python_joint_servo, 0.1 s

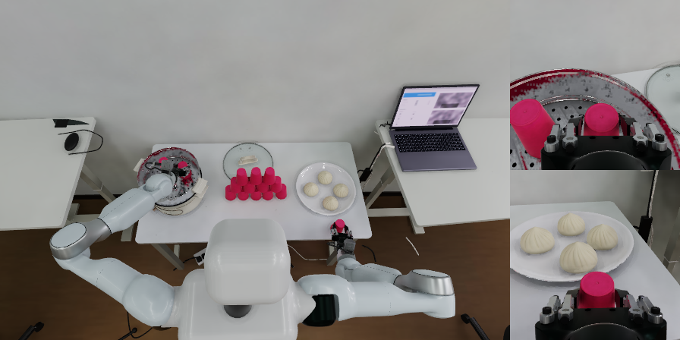R joints -47 5 -49 107 80 34 32, 387 -465 63, 83 -15 -53, -18 -98 0, 48. L joints -21 -30 72 -94 -100 20 -26, 661 285 207, 72 -12 -68, -18 -98 -2, 47. Camera -93 -48 1414, 51 -1 -86, -3 -100 -1
right.servo_j([-0.826, 0.081, -0.855, 1.874, 1.393, 0.597, 0.560])
right.gripper.move(0.048)
left.servo_j([-0.359, -0.521, 1.260, -1.647, -1.752, 0.344, -0.455])
left.gripper.move(0.047)

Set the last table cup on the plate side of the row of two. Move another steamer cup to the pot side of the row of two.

right.servo_j([-0.820, 0.060, -0.851, 1.898, 1.399, 0.589, 0.561])
right.gripper.move(0.037)
left.servo_j([-0.366, -0.514, 1.255, -1.658, -1.756, 0.352, -0.460])
left.gripper.move(0.037)
